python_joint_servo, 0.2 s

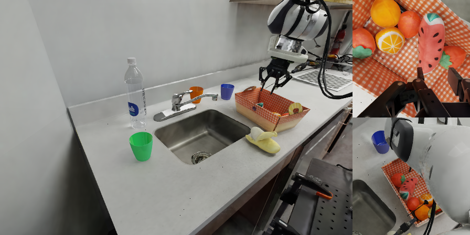R joints -26 22 -19 -112 24 127 15, 456 -386 134, 12 19 -97, 96 23 16, 39. Camera 241 447 431, 59 -63 -51, -72 -69 0
arm.servo_j([-0.457, 0.378, -0.340, -1.963, 0.425, 2.219, 0.267])
arm.gripper.move(0.039)

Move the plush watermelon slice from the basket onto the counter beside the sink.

arm.servo_j([-0.537, 0.458, -0.301, -1.881, 0.520, 2.098, 0.149])
arm.gripper.move(0.064)
